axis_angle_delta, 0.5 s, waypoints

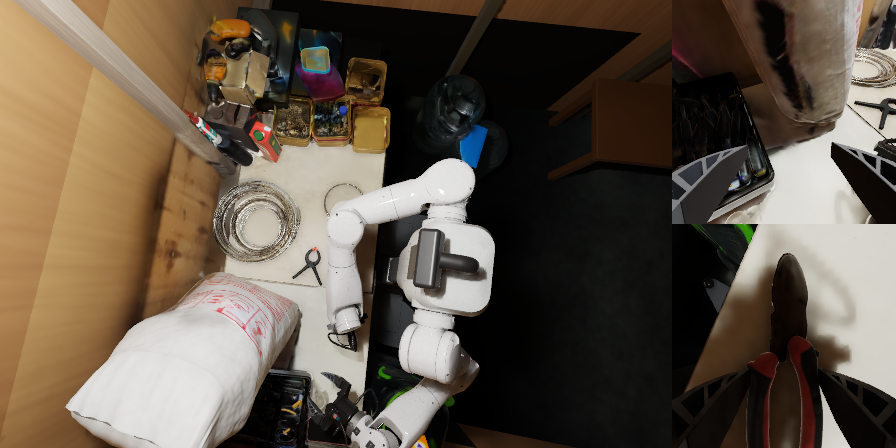R 177 232 28, -11 23 -97, 90 44 0, 58. L 250 421 222, 75 -27 -60, -36 -93 -3, 90. Camera 247 69 1360, 3 -15 -99, -99 -17 0

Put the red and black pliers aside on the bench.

right position: -0.1 0.1 -0.8; rotation: 0.46 -0.09 0.88 0.2; gripper: 1.8
